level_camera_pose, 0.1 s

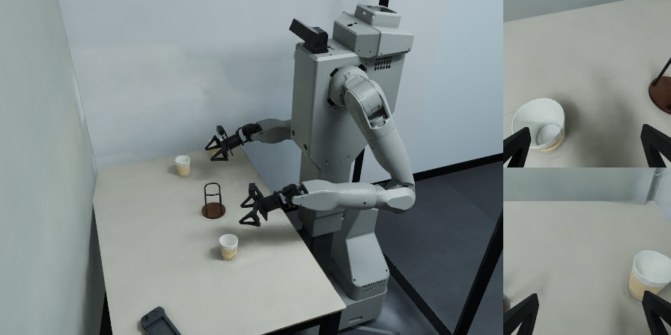R -189 1149 1793, -89 34 -32, -34 0 94, 88. L -33 1150 1368, -88 47 6, 6 -1 100, 89. Camera 1315, 0 56 83, 100 0 0
R453787698411534468466500594088 L492787592412547506506499600089

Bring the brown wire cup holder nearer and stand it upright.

R452787699 L488786595416551518522501598089
